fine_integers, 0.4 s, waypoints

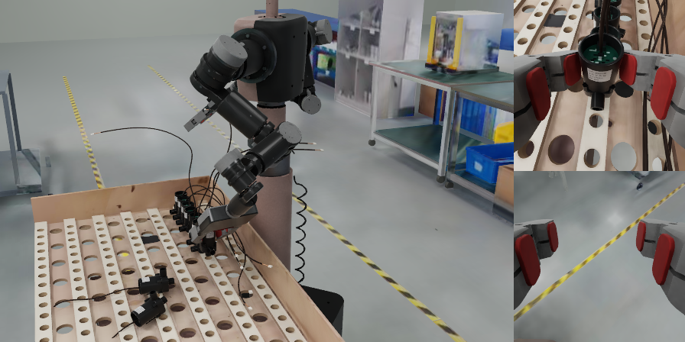R 536 -405 193, 76 1 -65, 2 -100 1, 106. L 53 385 90, 59 -50 -63, -66 -75 -3, 40. Base. Camera -729 1817 896, 37 -86 -34, -92 -40 0
53604,-40535,19348,-28552,-279,-13070,10598,5315,38525,8986,24369,-9411,11708,4035,0,0,0

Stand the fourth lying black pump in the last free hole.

53617,-40512,19344,-28557,-280,-13070,10600,5586,38319,8215,24391,-9229,11676,3987,1,1,0
